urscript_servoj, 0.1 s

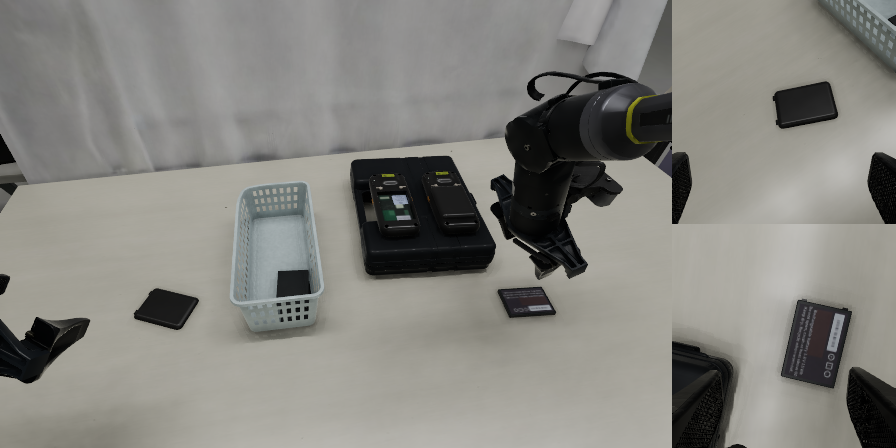R joints 4 102 -62 -22 51 95, 342 -342 106, 14 -29 -95, -97 -22 -7, 66. L joints 0 55 -22 -36 22 62, 252 254 172, 69 -20 -69, -46 -87 -20, 99. Camera -13 -37 516, 72 -6 -69, -9 -100 0
servoj([0.0759, 1.7757, -1.0781, -0.3875, 0.8878, 1.6627]) # right
rq_move(85) # right
servoj([0.0076, 0.9560, -0.3829, -0.6309, 0.3805, 1.0889]) # left
rq_move(3) # left

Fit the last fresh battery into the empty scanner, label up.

servoj([0.0604, 1.8292, -1.0499, -0.4249, 0.8700, 1.7839]) # right
rq_move(86) # right
rq_move(0) # left
